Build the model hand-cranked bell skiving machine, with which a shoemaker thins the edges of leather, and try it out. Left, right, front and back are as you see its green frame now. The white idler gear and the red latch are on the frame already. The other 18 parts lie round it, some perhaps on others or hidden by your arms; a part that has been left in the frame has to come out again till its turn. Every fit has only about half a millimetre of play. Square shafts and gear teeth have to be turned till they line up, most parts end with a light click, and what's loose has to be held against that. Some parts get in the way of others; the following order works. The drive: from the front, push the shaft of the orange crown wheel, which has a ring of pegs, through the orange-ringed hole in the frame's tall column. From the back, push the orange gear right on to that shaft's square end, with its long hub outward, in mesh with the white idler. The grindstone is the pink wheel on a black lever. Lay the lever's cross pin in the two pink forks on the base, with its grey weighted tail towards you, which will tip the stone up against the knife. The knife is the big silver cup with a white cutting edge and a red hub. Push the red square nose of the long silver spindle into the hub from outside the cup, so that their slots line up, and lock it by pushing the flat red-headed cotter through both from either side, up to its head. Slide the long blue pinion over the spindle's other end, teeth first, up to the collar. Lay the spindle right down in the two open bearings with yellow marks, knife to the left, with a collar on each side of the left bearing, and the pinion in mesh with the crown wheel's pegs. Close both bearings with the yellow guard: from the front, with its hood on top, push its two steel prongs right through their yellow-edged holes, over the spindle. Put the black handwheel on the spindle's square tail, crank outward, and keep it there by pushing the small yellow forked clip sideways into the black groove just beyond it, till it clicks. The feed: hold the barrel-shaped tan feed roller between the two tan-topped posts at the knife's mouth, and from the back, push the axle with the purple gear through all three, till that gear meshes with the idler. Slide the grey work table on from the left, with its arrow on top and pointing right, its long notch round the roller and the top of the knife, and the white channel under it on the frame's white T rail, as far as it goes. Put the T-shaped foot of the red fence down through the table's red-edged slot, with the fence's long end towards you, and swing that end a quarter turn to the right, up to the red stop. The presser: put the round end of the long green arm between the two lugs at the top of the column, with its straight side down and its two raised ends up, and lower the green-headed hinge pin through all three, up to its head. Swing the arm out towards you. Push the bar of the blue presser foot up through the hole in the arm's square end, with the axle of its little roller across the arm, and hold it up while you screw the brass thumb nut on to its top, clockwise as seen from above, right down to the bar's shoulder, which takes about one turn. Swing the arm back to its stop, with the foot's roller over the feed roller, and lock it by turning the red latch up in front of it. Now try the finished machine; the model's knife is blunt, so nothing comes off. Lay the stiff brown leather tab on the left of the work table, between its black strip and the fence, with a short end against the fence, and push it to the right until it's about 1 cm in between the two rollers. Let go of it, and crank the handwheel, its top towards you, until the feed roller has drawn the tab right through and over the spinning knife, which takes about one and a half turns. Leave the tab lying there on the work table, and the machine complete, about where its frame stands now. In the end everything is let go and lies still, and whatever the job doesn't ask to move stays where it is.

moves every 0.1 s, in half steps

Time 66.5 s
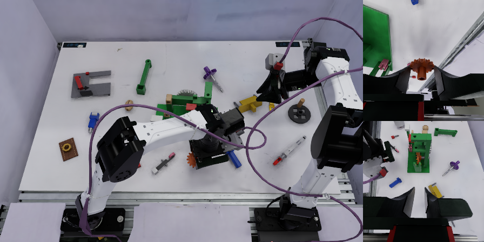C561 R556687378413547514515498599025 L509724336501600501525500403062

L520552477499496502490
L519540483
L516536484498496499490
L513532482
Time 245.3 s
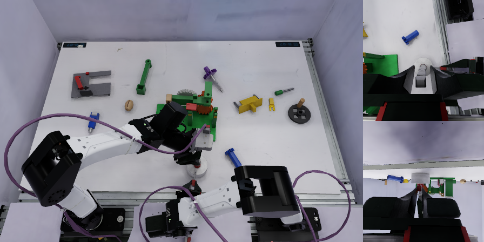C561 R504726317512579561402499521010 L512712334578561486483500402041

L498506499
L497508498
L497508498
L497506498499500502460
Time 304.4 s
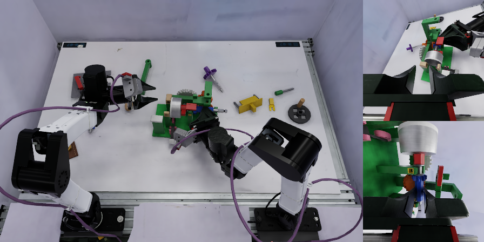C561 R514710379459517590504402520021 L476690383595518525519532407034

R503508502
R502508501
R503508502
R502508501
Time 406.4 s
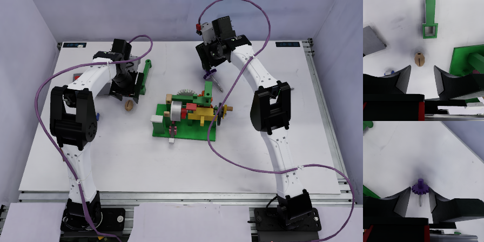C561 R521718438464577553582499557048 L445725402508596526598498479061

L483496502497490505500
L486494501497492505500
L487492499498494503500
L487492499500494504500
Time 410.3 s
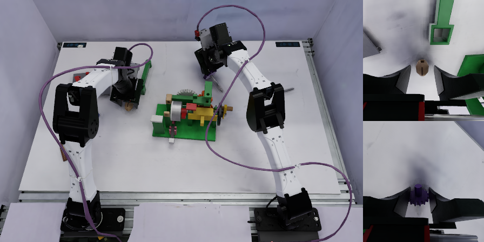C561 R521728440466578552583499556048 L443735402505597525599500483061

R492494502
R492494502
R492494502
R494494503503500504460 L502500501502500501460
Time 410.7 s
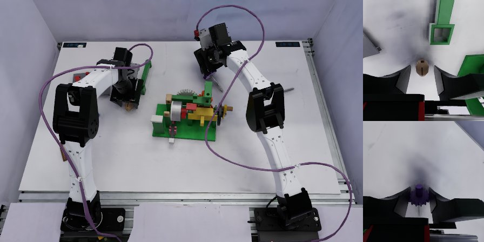C561 R520728440465578552583500556043 L443736402505597525599500483057

R498494503503500502460 L500500500502500501460
R501496503502500501463 L500500500502500501460
R503498499500500500483 L500498500502500501468
R504498497500500500483 L500498500502500501468
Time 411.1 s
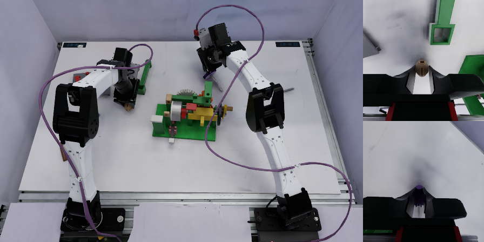C561 R520728441465577554583499555018 L443736402505597525599500483033

R502498497500498500483 L500498500502500501468
hold
R502498497
R503498495
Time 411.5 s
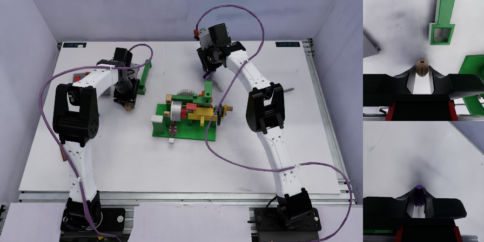C561 R520728441465576554583499555018 L443736402505597525599500483033

R503498495
R503500495
R500500496
R498498495
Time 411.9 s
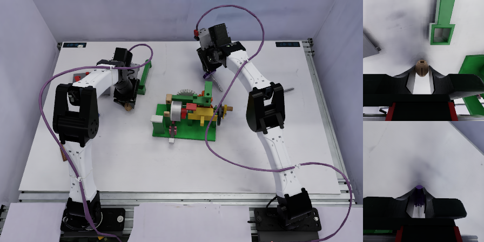C561 R520728441465576554583499555018 L443736402505597525599500483033

R498498495
R500498496
R500500496
R500500496
R500498496
R500498496
R500498496
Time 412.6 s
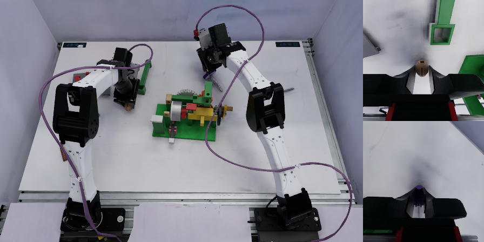C561 R520728441465577553583499556018 L443736402505597525599500483033

hold
hold
hold
hold
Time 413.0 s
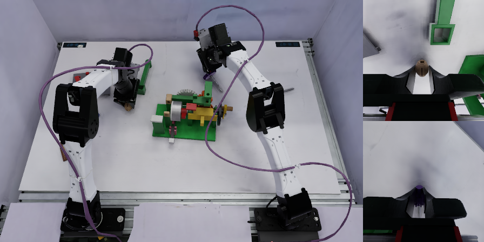C561 R520728440465577553583500556018 L443736402505597525599500483033

R500498504
R500498504
R500498504
R499498506
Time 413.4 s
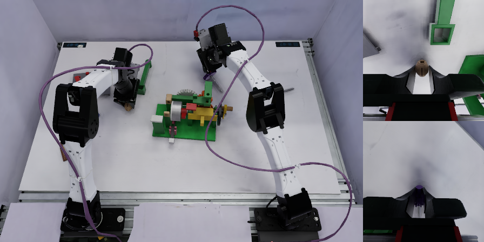C561 R520728440465578552583500556018 L443736402505597525599500483033

R499498506
R499498506
R499498506
R499498506 L500488500
R499498506 L502478501
R499498506 L509460505503498495490
R499498506 L516442509506496490490
R499498506 L531424522512488479490
R499498506 L547408535518482469490
R499498506 L562392549524478456490
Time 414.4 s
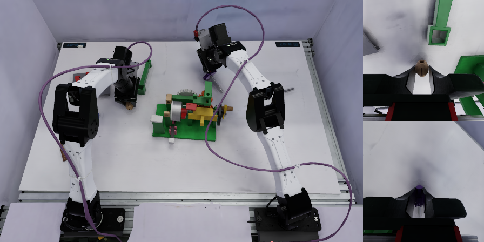C561 R520728440465578552583500556018 L445734402508596525599495489033

R500498504 L571380554528478449490
R501492503 L575370558531478444490
R503488499 L577364564532478442490
R502488497 L561382555528484454490
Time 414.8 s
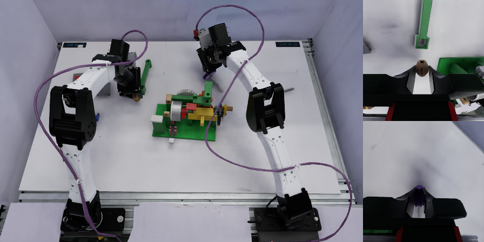C561 R520727440464577553583500556018 L453725407523591534597476499033

R514468492 L563378551527486451490
R524446486 L565372548527488448490
R545414477498502499490 L569360548526488441490
R542416478 L556372543526492453490
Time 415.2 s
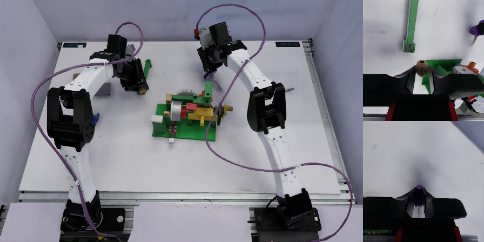C561 R521724439465577553583499556018 L460717411536584541591458506033

R560394474 L559362542527494451490
R572388465497502501490 L560356540528494447490
R581384449494502503490 L567348540527496440490
R561412452491500504490 L553364532526498450490
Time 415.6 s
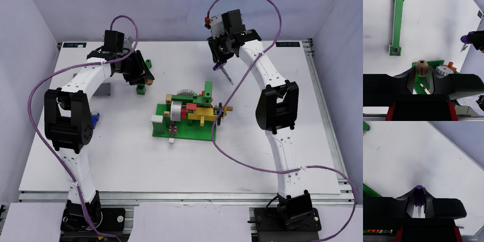C561 R530709438466576556585499553018 L466708415549574547581441509033

R543420448489504512490 L554364526524502449490
R524434449485508519490 L555368520523504446490
R491458447477512528490 L558372514521506438490
R470466451474518538490 L560376508520508436490
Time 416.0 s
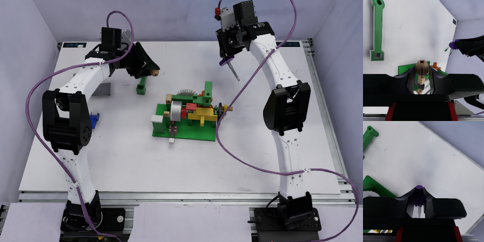C561 R534700435463574556586505550018 L473699418561560551566426508033

R450480463471524543490 L557390497518514435490
R438492472469528547490 L555398492518518435490
R425502479468528549490 L550412480518522435490
R417510488468528549490 L546422471517526436490
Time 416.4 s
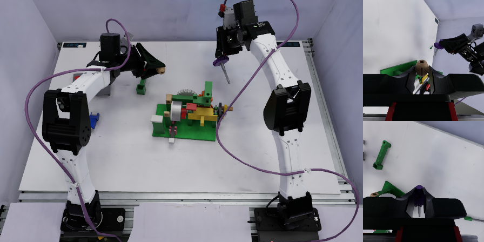C561 R528698433457573553590526536018 L479696417576542549544411507033

R404520495467528550490 L538436453515530440490
R398532502467526550490 L533446441516534443490
R401544502464526548490 L523462426515538449490
R403546501463526546490 L517474416515540453490
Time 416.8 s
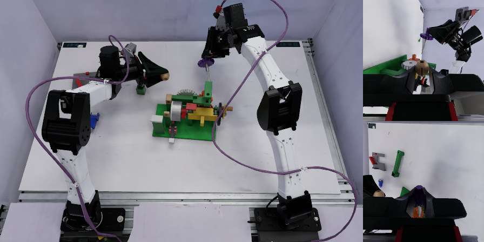C561 R516701433449570551586547521018 L483696409588522541522402505033

R427532500471520536490 L512474433515534465490
R426524497474518534490 L506482428513534473490
R425520495474518534490 L501486420513534477490
R427520496477516533490 L498490418512532479490
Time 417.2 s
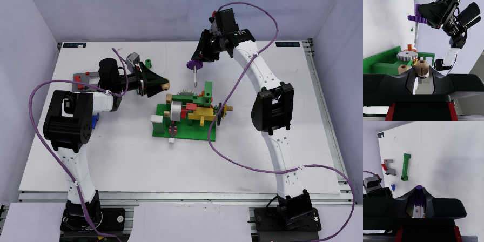C561 R506704433445568549580560507018 L484697398595509531509400503033

R418528491477512528490 L498498421510530483490
R420534487479510525490 L498498435511528485490
R425538486479508521490 L498498442510524490490
R434536486481506517490 L498498451509522491490
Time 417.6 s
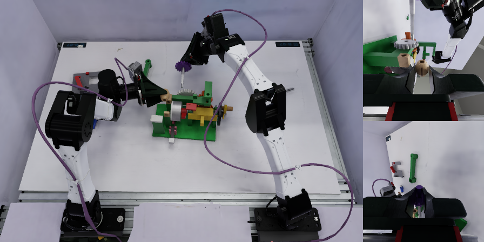C561 R496706432441565547574567499018 L483699389598503522503400503033

R453534490485506515490 L498494462508516493490
R464532491488504509490 L500498472507514495490
R470526492491504509490 L502502480506510497490
R471526491490502506490 L504506484505510498490
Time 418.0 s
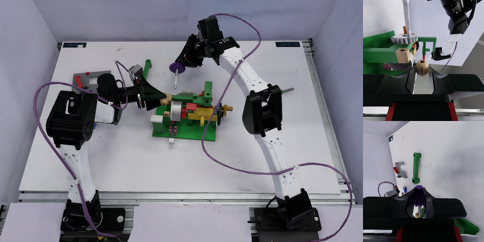C561 R491707431439564547571570496018 L483700386598501518501400501033

R470532488491502504490 L505508487505508498490
R471536486489502503490 L506508485505508498490
R476536489490502501490 L506506485504508500490
R486538492490502501490 L507508488504508500490
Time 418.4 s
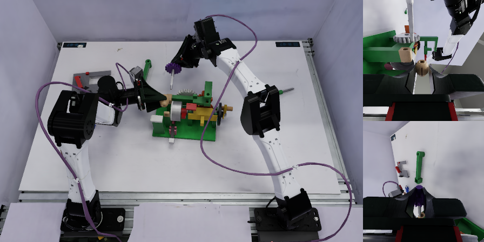C561 R488706430438563547570572497018 L483701386598500518500400501033

R494540494489502499490 L507508492504506500490
R497540496491502500490 L507508492504506500490
R498540495489502499490 L506506494504506500490
R497536496491502500490 L506500494505506498490
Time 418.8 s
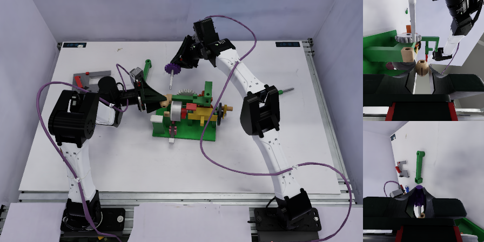C561 R487707430438563547569572496018 L483703386598501518500400502033

R498536495492502498490 L506498494505506498490
R498530495492502498490 L506498494505506498490
R500518496 L506498494504506500490
R498504499 L506496494504506500490
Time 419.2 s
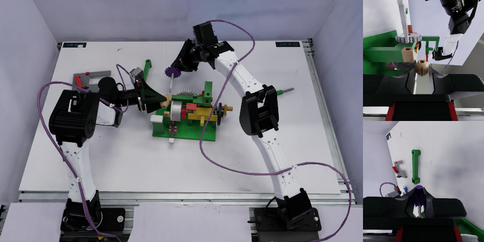C561 R487712430439565545570571492018 L483703385598500518500400501033

R498496499 L506496494504506500490
R498490499 L505496496
R498488499 L504496497
R500488500 L502496501
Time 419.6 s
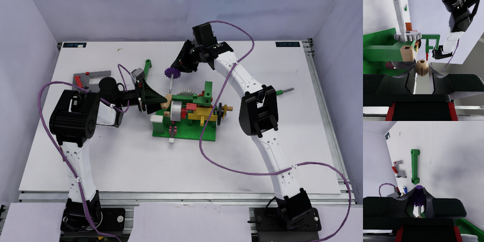C561 R487712429439565544570571492018 L484703384599500515500400501033

R500488500 L500496504
R502490501 L502496505
R503496499 L500496504
hold
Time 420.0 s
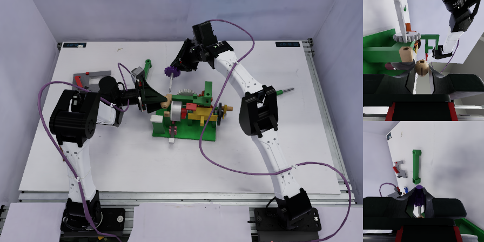C561 R487711430439565545570571493018 L484702385599500515500400499033

hold
hold
L501506498
L502512497499502502490
L502512497
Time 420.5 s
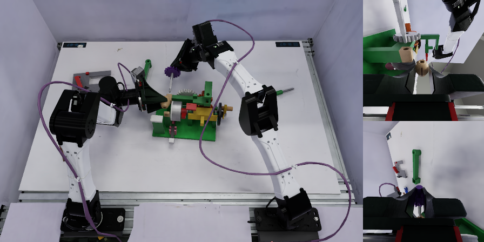C561 R487711430439565545570571492018 L484702385599500515500400498033

L504514497
L501514498
L501512498
L501510498
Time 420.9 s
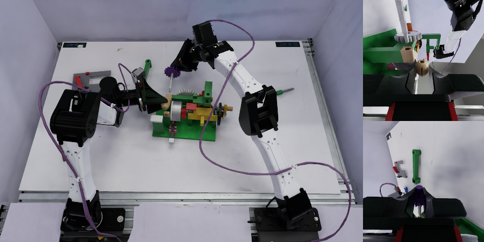C561 R487711430439565545570571492018 L484703384599500515501400498033

L501510498
L500510500
L501510498
R498496499 L501508498
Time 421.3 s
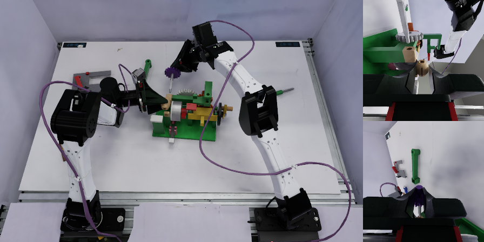C561 R487712429439566544570571492018 L484704384599500515501400498033

R497494501 L500506500
R499494502 L500506500
R499492502 L500506500
R499492502 L501506498
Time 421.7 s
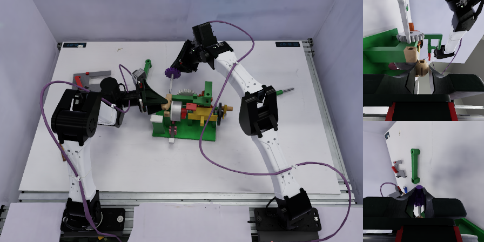C561 R487712429439566544570571492018 L484705384599501514501400499033

R499492502
R499492502
R499492502 L500502500
R499492502
R499492502 L500504500
R499492502
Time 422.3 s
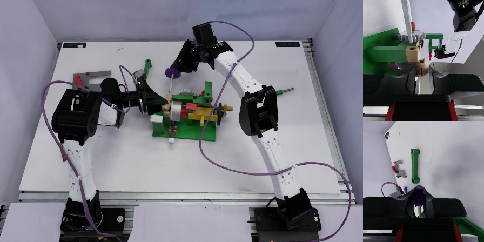C561 R487712429439566544570571492018 L484706384599501514501400500033

R499492502
R499492502 L500500500
R499492502
R499494502 L500502500
R499494502
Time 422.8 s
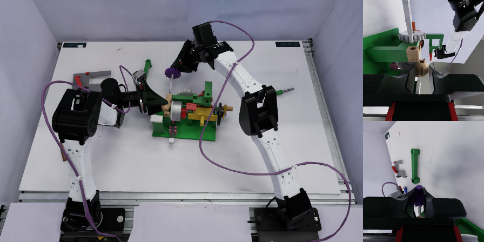C561 R487712429439566544570571492018 L484706384599501514501400499033

R499494502
R499494502 L500504500
R499494502
R499494502
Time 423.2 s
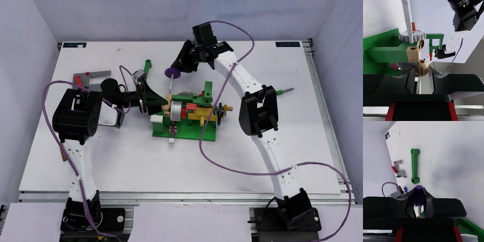C561 R487712429439566544570571492018 L484706384599501514501400499033

R499494502
R501494503
R499494502
R499494502
R500496500
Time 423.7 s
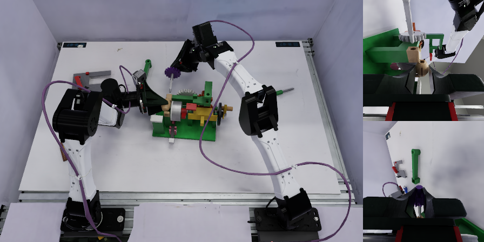C561 R487712429439565544570571492018 L484706384599500514501400498033

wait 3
L500506500
L502510501
L503512502
L504510500
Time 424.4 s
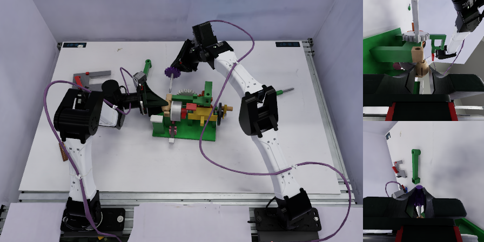C561 R487711429439565545570571492018 L484709384599501514501400501033

L504504500
L506502501
L506502501
R501506498 L509500500505500498490
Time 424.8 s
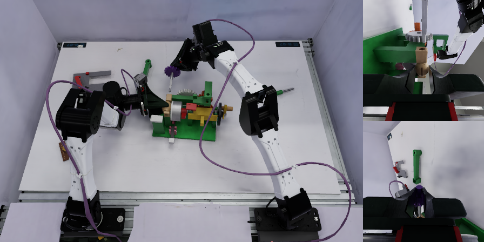C561 R487710430438565545570571493018 L485711384599501514501400501033

R501508498 L509498500
R501508498 L509494500
R501508498 L506492501
R501508498 L504492500
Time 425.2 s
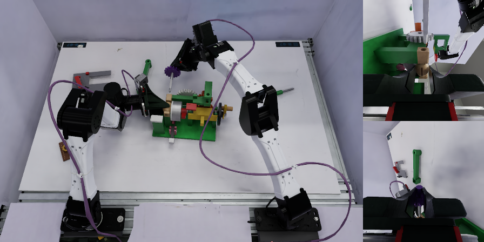C561 R487711429439565545570571493018 L485711384599501515501400500033

R501508498 L504492500
L504492500
L503492502
L503492502
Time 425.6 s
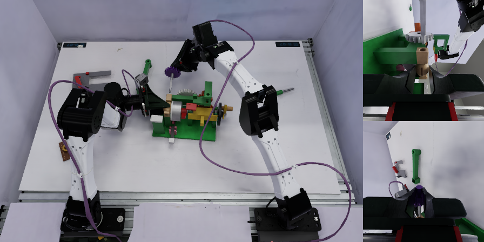C561 R487711429439565545570571492018 L486711384599501515501400499033

L502494501
L499494502
L499496502
L499496502
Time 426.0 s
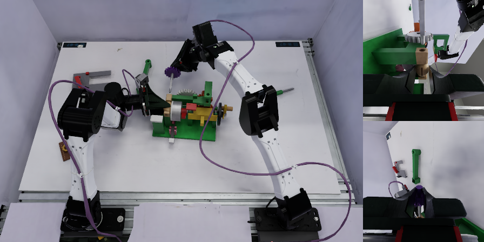C561 R487711429439565545570571492018 L486711384599501514501400499033

L499496502
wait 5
R500500496 L497496501
R501500489501502503490 L496496500
R501498489 L496496500
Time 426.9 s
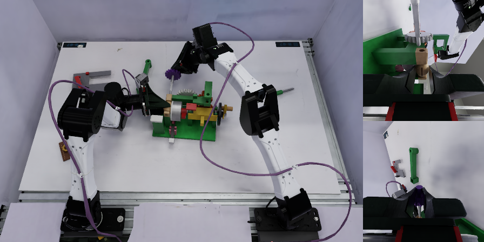C561 R488715428439567543571570490018 L486711384599500514501400499033

R498484495 L496496500
R493464508509502505490 L496496500
R492466507509500505490 L496496500
R495474502504500505490 L496496500
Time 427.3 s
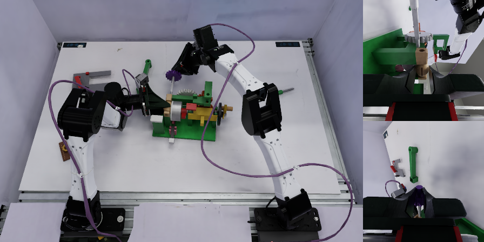C561 R488714427439566544570571491018 L486711384599500514501400499033

R496480500 L498498499
R495482497
R496482495
R496482495
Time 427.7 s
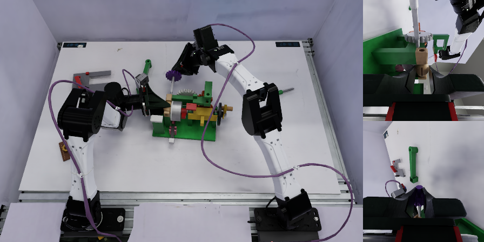C561 R488714427439566544570571491018 L486711384599500514501400499033

R495480497
R495484497
R493488496
R494490494
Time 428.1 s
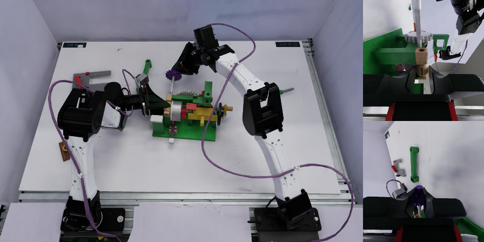C561 R488713427439565545570571492018 L486711384599500514501400499033

R493490496
R493490496
R493490496
R494492494
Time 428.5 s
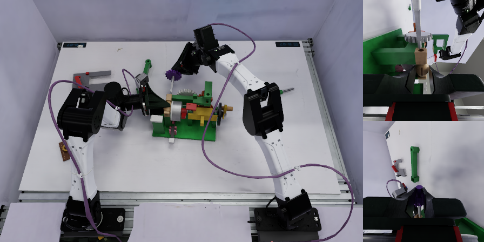C561 R488712427439565545569571492018 L486711384599500514501400499033

R494492494
R496494495
R497496496
hold
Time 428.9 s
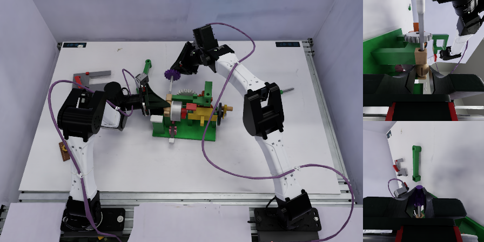C561 R487711426438564545569572492018 L486710384599500514501400499033

R502504497
R501504498
hold
hold
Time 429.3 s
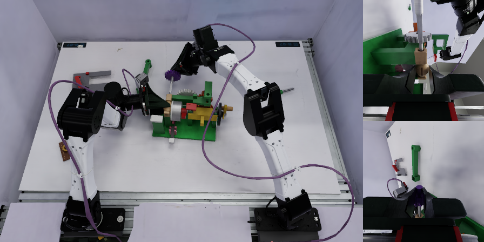C561 R487712426438565545569572492018 L486710384599500514501400499033

hold
R499498497
R498498495
R499500490
R495500488
R495500488
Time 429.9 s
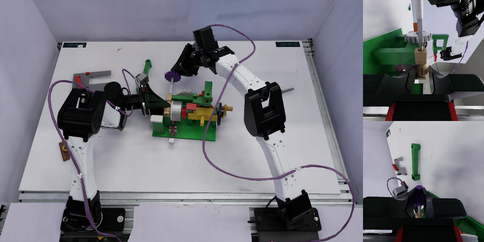C561 R487712424438565545569572492018 L486710384599500514501400499033

R494500490
R496500491500498500490
R497500494
R498502492
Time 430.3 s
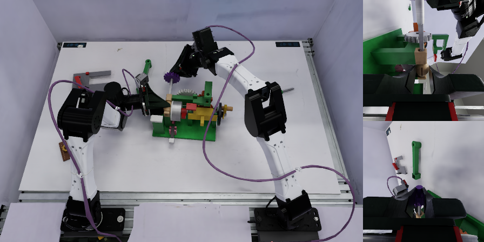C561 R486711423438564544569572492018 L486710384599500514501400499033

R499502490
R498502487
R497500489
R496500491
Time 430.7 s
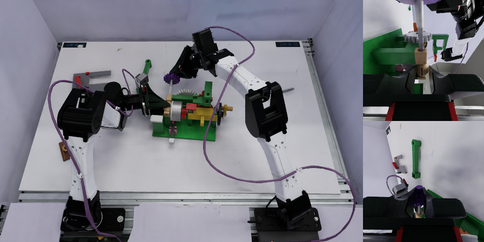C561 R486711422437564544569572493018 L486710384599500514501400499033

R498500492
R498502495
hold
hold
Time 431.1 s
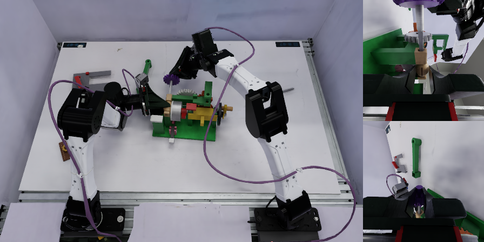C561 R486711421437564544569572493018 L486710384599500514501400499033

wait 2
R503500499
R505498498502504501490
R505498498
R504496500
